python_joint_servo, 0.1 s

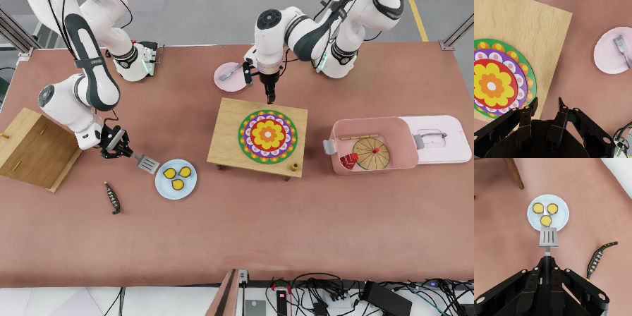R joints 58 7 -51 -139 40 148 -90, 513 -435 142, 13 27 -95, 90 -43 0, 20. L joints -35 -3 -20 -135 7 129 24, 297 148 207, 5 9 -99, -99 -11 -6, 50. Camera 869 35 1046, -34 -2 -94, 0 100 -2
right.servo_j([1.010, 0.121, -0.889, -2.433, 0.692, 2.588, -1.568])
right.gripper.move(0.020)
left.servo_j([-0.609, -0.054, -0.344, -2.355, 0.118, 2.244, 0.420])
left.gripper.move(0.050)

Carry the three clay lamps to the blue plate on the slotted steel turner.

right.gripper.move(0.000)
left.servo_j([-0.574, -0.067, -0.293, -2.308, 0.061, 2.189, 0.615])
